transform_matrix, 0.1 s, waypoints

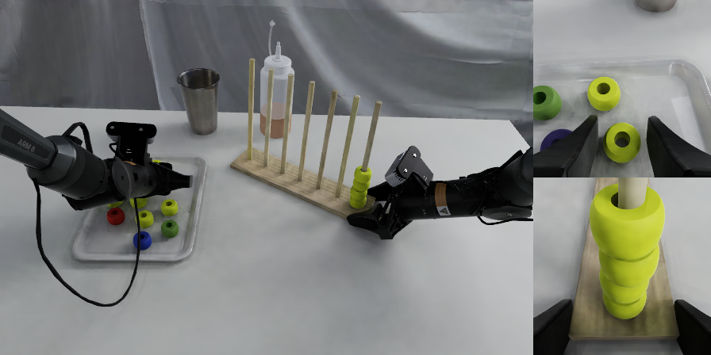R 432 -176 12, 39 72 -58, 87 -49 -2, 71. L 466 203 29, 78 -3 -63, -3 -100 0, 36. Camera -62 -20 513, 74 3 -67, 5 -100 2
right matrix: 0.299 0.869 0.394 0.432 0.493 -0.494 0.716 -0.176 0.817 -0.020 -0.576 0.012; gripper: 0.071
left matrix: 0.630 -0.035 0.776 0.466 -0.023 -0.999 -0.026 0.203 0.776 -0.002 -0.631 0.029; gripper: 0.036

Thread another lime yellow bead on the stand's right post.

right matrix: 0.303 0.867 0.395 0.432 0.491 -0.497 0.716 -0.177 0.817 -0.023 -0.576 0.012; gripper: 0.063
left matrix: 0.629 -0.032 0.777 0.466 -0.018 -0.999 -0.026 0.203 0.777 0.002 -0.629 0.024; gripper: 0.038
